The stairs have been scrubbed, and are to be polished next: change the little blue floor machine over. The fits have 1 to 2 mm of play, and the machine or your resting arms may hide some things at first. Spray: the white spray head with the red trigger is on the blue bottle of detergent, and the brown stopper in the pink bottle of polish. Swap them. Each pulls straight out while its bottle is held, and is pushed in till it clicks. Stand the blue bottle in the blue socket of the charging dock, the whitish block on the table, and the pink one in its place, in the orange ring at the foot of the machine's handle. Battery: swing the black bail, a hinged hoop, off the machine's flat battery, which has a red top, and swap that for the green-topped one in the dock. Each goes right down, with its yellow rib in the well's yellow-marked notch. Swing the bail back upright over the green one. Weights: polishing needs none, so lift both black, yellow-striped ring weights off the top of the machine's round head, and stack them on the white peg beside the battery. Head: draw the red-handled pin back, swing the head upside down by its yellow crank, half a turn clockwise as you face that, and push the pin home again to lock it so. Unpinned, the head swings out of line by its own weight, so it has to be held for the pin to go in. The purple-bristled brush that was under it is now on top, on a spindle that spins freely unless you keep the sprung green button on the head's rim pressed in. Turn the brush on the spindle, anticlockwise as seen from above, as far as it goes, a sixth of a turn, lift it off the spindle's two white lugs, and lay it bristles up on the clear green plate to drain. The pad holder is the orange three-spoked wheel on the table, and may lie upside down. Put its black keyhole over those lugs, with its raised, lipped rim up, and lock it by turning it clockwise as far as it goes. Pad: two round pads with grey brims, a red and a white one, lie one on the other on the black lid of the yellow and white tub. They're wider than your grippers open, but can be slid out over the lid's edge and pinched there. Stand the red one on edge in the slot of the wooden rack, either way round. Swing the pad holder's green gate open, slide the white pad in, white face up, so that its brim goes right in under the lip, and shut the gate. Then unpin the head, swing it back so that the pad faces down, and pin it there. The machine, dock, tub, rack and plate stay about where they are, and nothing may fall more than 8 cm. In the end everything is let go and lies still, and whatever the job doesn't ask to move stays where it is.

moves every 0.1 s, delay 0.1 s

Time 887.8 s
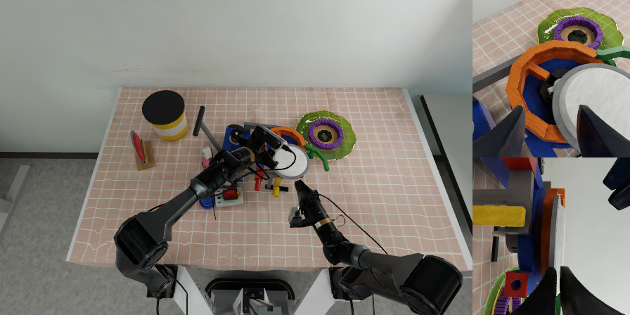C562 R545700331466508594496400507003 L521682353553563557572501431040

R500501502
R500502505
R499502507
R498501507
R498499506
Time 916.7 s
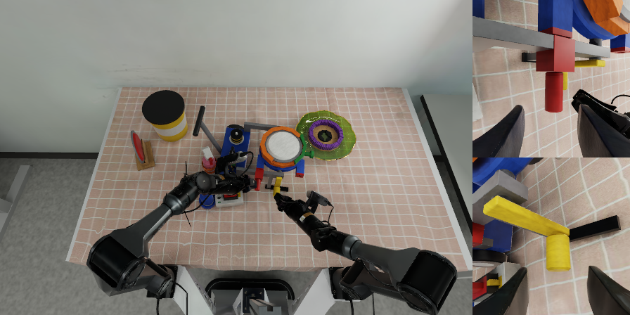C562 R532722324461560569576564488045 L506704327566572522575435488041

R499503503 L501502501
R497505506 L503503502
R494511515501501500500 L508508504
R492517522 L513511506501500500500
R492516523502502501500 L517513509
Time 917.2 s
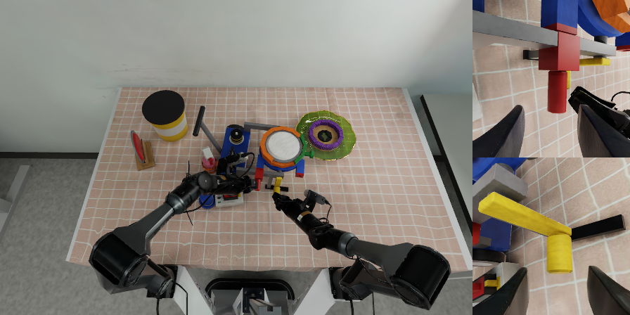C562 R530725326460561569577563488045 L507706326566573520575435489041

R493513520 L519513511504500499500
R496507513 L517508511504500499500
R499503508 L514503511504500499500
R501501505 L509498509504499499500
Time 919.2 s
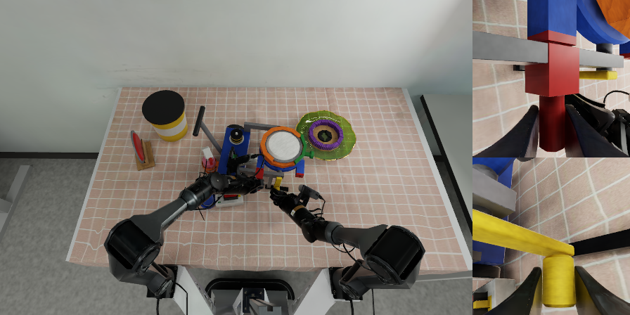C562 R527729332461560570576564488024 L514712329566571522575435486018

hold
L500500498
L499501496
L498501491
L498500487
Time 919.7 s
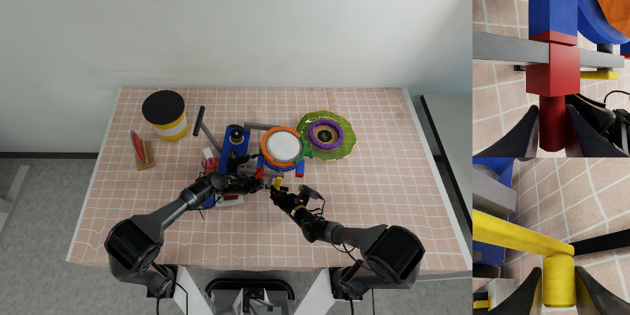C562 R527729332461560570576564488024 L514712329566571522575435486018

L498500487
L498500487
L498500488
L498500487
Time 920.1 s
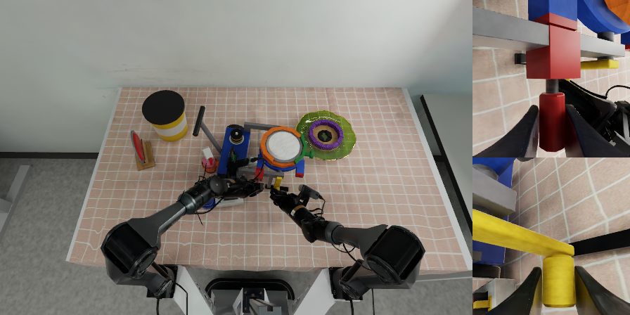C562 R527729332461560570576564488024 L514712326566572523575436485018

L498500488
L498500488
L499500488
L499500491
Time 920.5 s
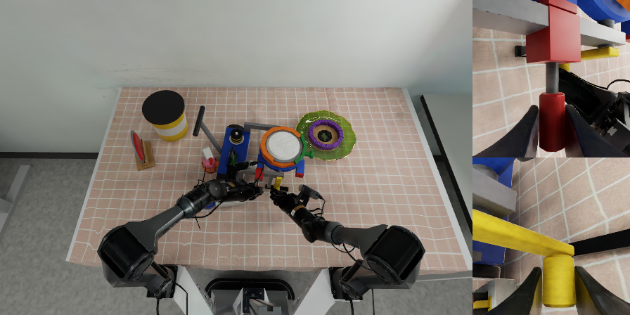C562 R527729332461560570576564488024 L513712324566572523575436484018

L499499493
L499499495
L500499495
L500500495
L500499495
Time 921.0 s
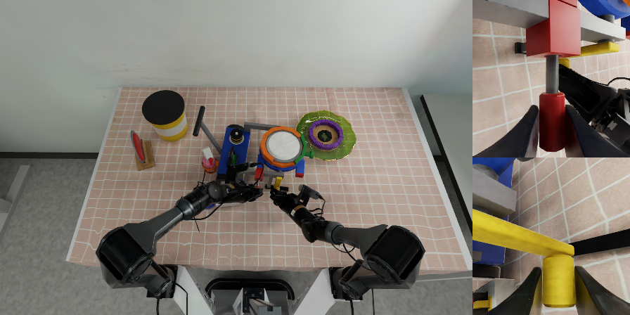C562 R527729332461560570576564488024 L513712323566572523575436484018

L499500497
L500500498
hold
hold
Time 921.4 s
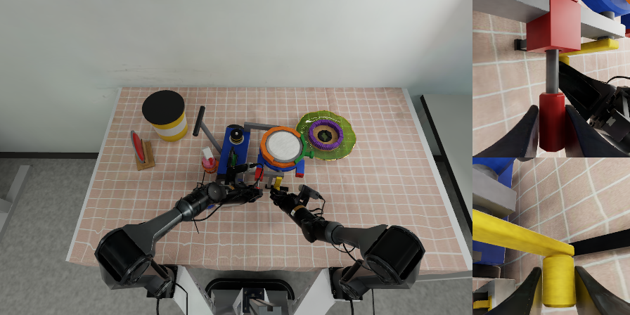C562 R527729332461560570576564488024 L513712322566571522575435485018

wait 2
R505500499
R509500499
R520497497
R529493495
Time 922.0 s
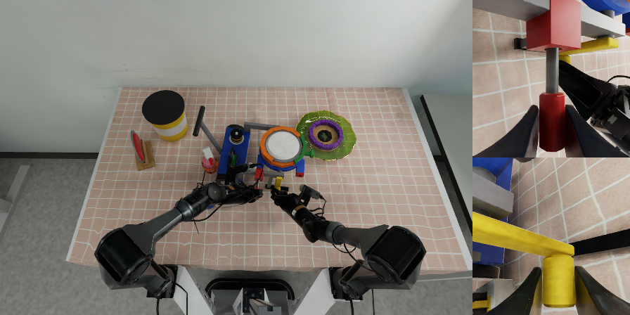C562 R529729332460560570576564488024 L513712322566571522575435486018

R533485495
R532479495
R526472496
R520467496
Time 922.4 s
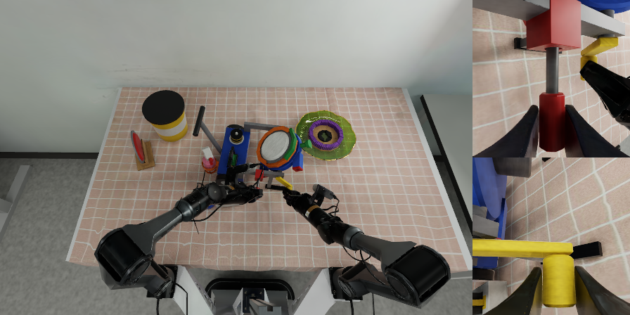C562 R539724331461560570577563488024 L513712322566571522575435486018

R512463497501501500490
R506461497
R497460498
R490458499
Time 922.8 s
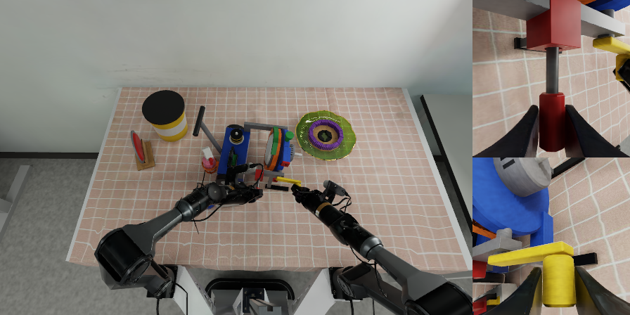C562 R544712330463560571578562488024 L513712322566571522575435486018

R483462500
R478466501499499503490
R475474501499499503490
R475480500
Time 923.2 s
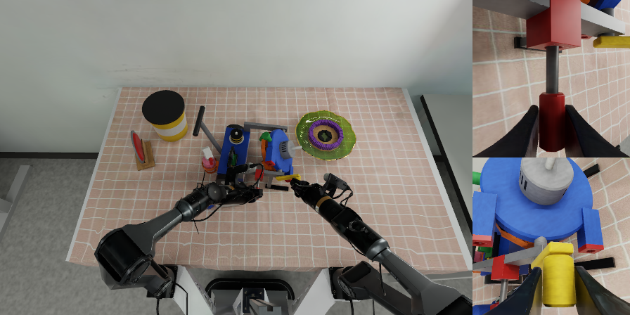C562 R540702331462560571577563488024 L513712322566571522575435486018

R478489500
R482494499
R485497499
R488498499
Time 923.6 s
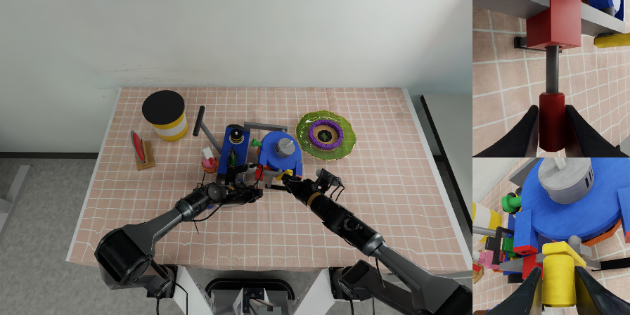C562 R533697332460559571575565489024 L513712322566571522575435486018

R491499499
R492500499
R492500499
R491500499
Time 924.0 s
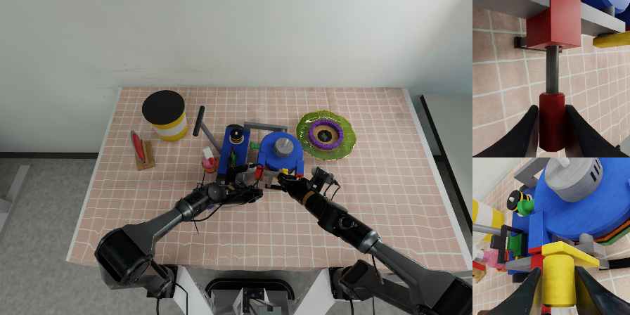C562 R529696332460559570575565489024 L513712322566571522575435486018

R492501499
R494501498
R497501498
R498501498
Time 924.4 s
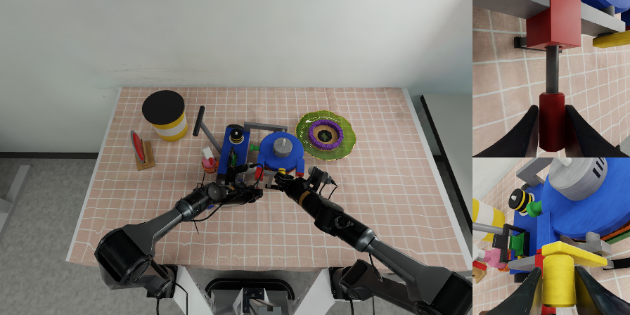C562 R528696333461559570576564488024 L513712322566571522575435486018

R497501498
R497501498
R497501498
R498501498
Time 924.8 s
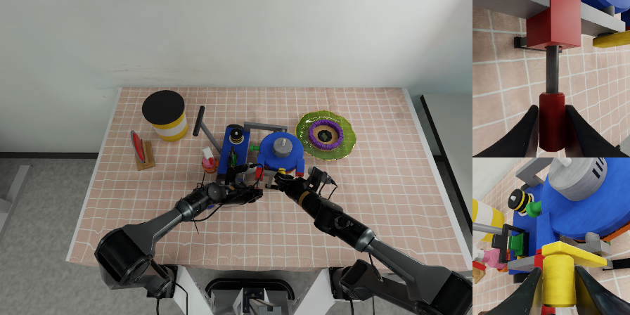C562 R528696333461559571576564488024 L513712322566571522575435486018

R498501498
R498501499
hold
hold
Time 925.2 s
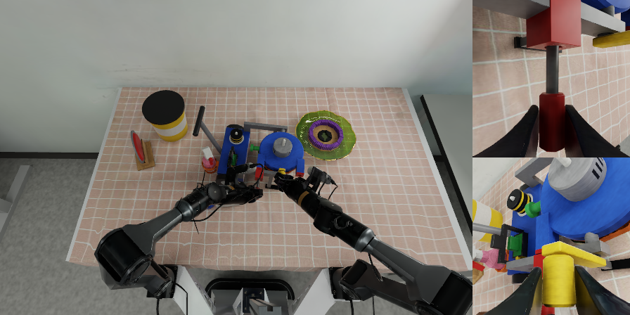C562 R528696333462560571577563488024 L513712322566571522575435486018

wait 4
L500500502
L500500503
L501499507
L502499511
L502499515
L502500516
L502500512
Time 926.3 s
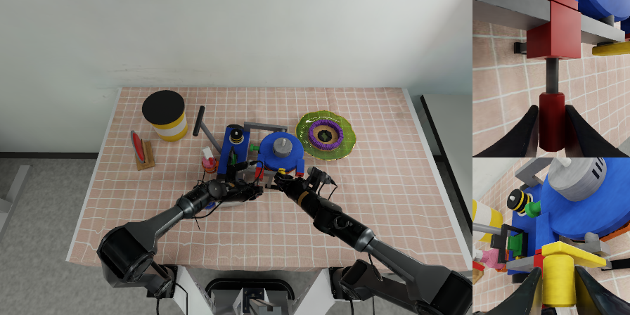C562 R528696333462560571577563488024 L513712324566571522575435487018

L502500511
L502500511
L502500511
L501500509
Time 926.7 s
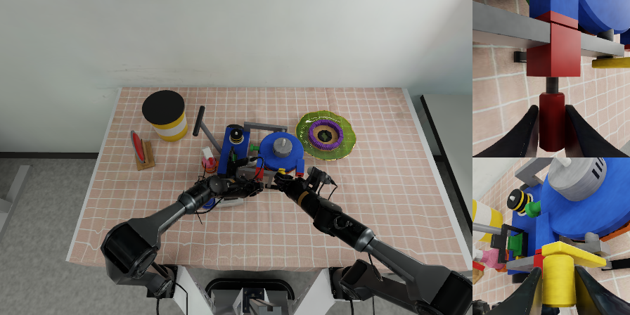C562 R528696333462560571577563488024 L514712327567571522574434487018

L501500508
L501500509
L501501508
L501501506
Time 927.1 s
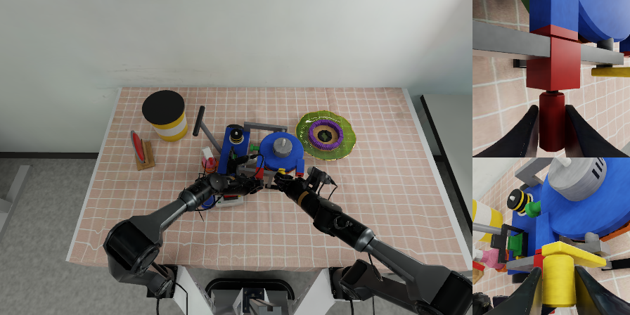C562 R528696333462560571577563488024 L514712329567571522574434488018

L500501504
L500500503
L500500503
L500500502
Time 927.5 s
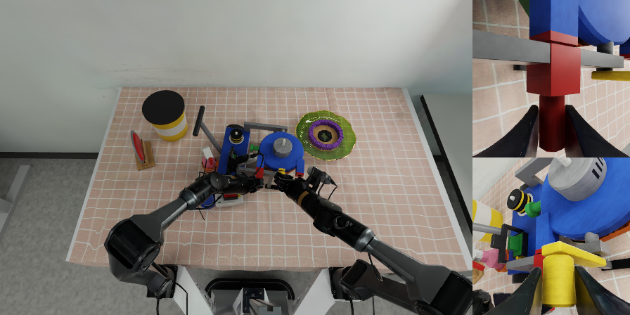C562 R528696333462560571577563488024 L514712330567571522574434487018

hold
hold
hold
hold
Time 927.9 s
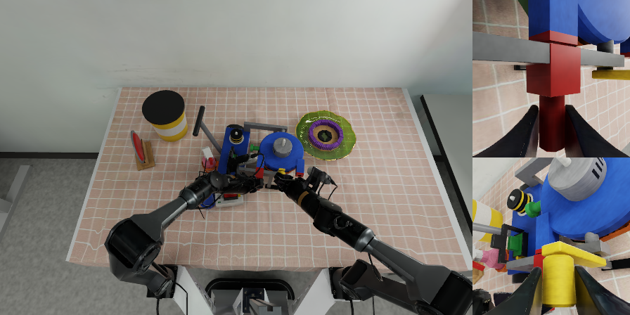C562 R528696333462560571577563488024 L514712330567572521575435486018

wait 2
R500500500500500500522 L500500501500499500523
R500500500500500500522 L500500501500499500523
R500500500500500500518 L500500501500499500517
R504497500
R505497501 L501500498
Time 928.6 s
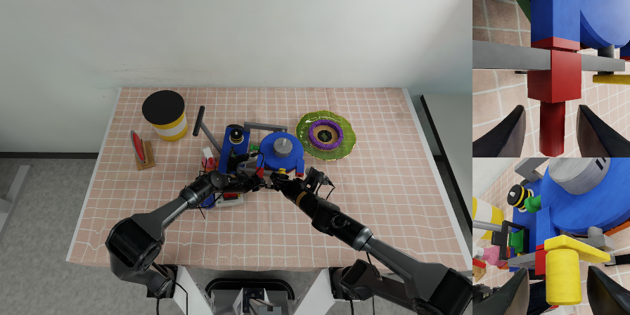C562 R526697332461560569575564487045 L514712331566571522575435486039

R505497501 L501500498
R505497501 L501500498
R505497501
R503498500
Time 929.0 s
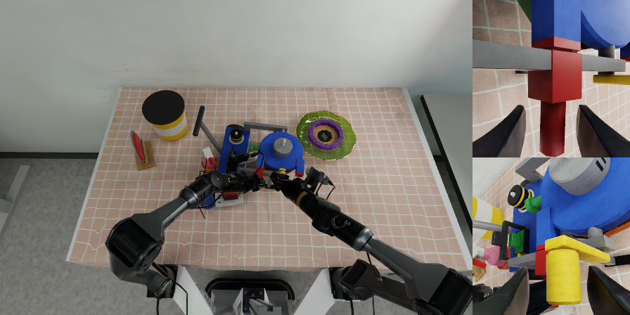C562 R526696332461560570576564488045 L514712331566572522575435486039

R504497497 L497497498
R505495494 L494494497
R509489486 L487486493
R511486479 L481478489
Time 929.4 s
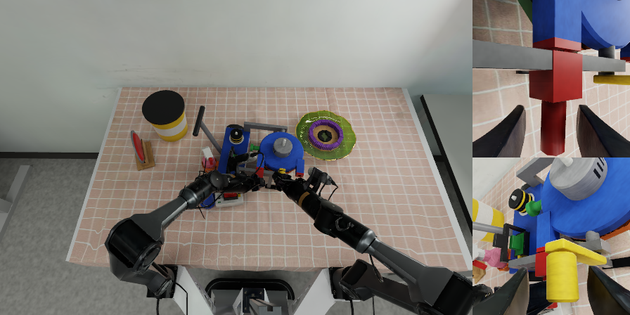C562 R528694331462559571576564488045 L513711331566572523575435487039

R511488479 L480479489
R510491482 L483484488
R506497489 L489492491
R502501494 L494498493
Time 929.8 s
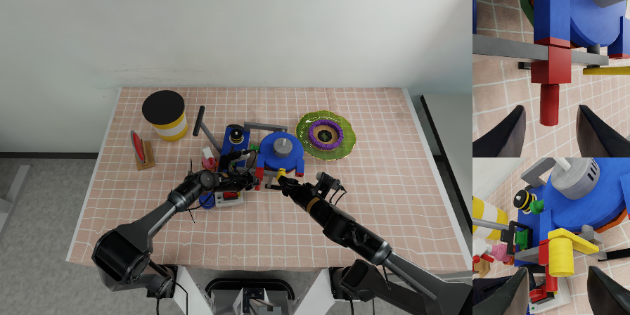C562 R531689326462559571576564488045 L508704329566571524575435486039

R500502497 L497501494
R499502498 L498501495
R499502498 L498500495
R499502498 L498500495
